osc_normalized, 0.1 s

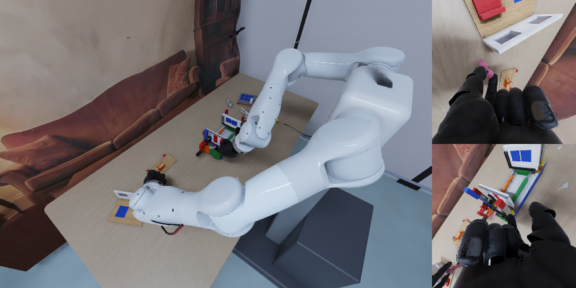R 383 58 141, 19 -78 -60, -58 -58 57, 44, tips 0 -123 193, 2 -175 196, -6 -136 119, 4 -135 105, 26 -135 103. L 537 412 49, 0 0 -100, 70 -71 0, 21, tips 18 137 189, 20 169 187, -2 143 106, 14 142 90, 40 133 86. Camera 75 610 843, 39 -54 -75, -81 -59 0

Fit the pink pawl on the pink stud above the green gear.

[0.000, 0.000, 0.000, 0.000, 0.000, 0.000, 0.00, 0.000, 0.000, 0.000, 0.000, 0.000, 0.000, 0.000, 0.000, 0.000, 0.000, 0.000, 0.000, 0.000, 0.000, 0.000, 0.000, 0.000, -0.003, 0.000, 0.001, 0.004, 0.69, 0.000, 0.000, 0.000, 0.000, 0.000, 0.000, 0.000, 0.000, 0.000, 0.000, 0.000, 0.000, 0.000, 0.000, 0.000]
